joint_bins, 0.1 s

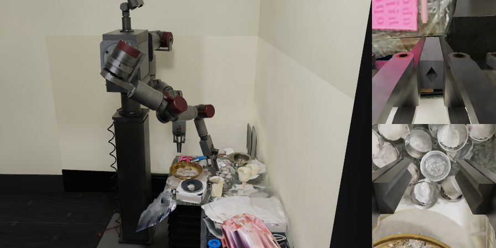R joints 148 -102 -139 -32 22 70 66, 407 -93 71, 31 -1 -95, -20 -98 -5, 45. L joints 89 95 -47 -86 -1 84 32, 174 249 37, 0 -7 -100, -100 2 0, 0. Camera 416 -1780 955, -9 93 -34, 100 10 0

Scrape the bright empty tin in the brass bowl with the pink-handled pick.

128 128 128 129 128 127 128 140 128 128 128 129 128 126 128 0
